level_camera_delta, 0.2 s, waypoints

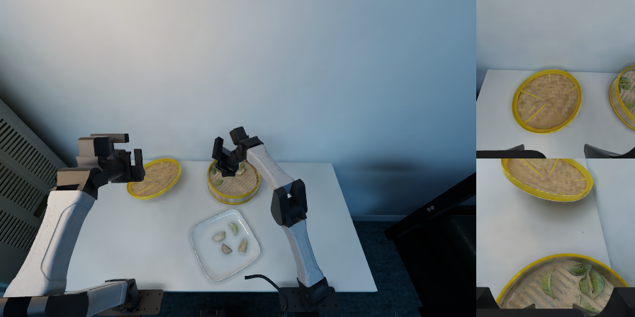R -36 767 554, -66 74 10, 6 -8 99, 46. L -341 595 408, -2 67 75, 100 -1 3, 74. Camera 893, 2 77 63, 100 -3 0

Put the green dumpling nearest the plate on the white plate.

R503508495496499499501 L500500500500500500500
